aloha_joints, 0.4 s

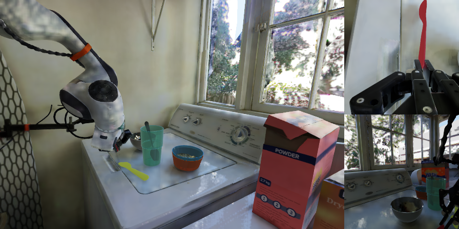R joints 14 -9 -2 -151 77 145 28, 462 184 40, 28 65 -71, 93 0 36, 7. Camera 268 -498 301, 55 82 -16, 83 -55 5
[0.247, -0.160, -0.036, -2.628, 1.350, 2.530, 0.486, 0.08]

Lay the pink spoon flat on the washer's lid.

[0.238, -0.102, -0.050, -2.595, 1.393, 2.538, 0.428, 0.28]
